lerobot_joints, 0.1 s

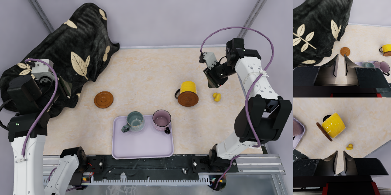R joints -7 94 84 -62 -21 -51, 345 -311 167, 30 32 -90, 73 -68 0, 20. L joints 10 42 56 -36 12 0, 261 318 299, 93 -5 -37, -2 -100 9, 20. Camera -113 -17 855, 49 2 -87, 0 -100 -2
{"right_j1.pos": -7.0, "right_j2.pos": 94.1, "right_j3.pos": 83.7, "right_j4.pos": -62.0, "right_j5.pos": -20.7, "right_j6.pos": -50.7, "right_grip.pos": 23, "left_j1.pos": 10.1, "left_j2.pos": 41.7, "left_j3.pos": 56.0, "left_j4.pos": -35.7, "left_j5.pos": 12.3, "left_j6.pos": 0.1, "left_grip.pos": 23}

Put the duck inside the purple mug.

{"right_j1.pos": -11.5, "right_j2.pos": 87.5, "right_j3.pos": 76.8, "right_j4.pos": -51.5, "right_j5.pos": -21.3, "right_j6.pos": -40.0, "right_grip.pos": 22, "left_j1.pos": 10.1, "left_j2.pos": 41.7, "left_j3.pos": 56.0, "left_j4.pos": -35.8, "left_j5.pos": 12.3, "left_j6.pos": 0.1, "left_grip.pos": 23}
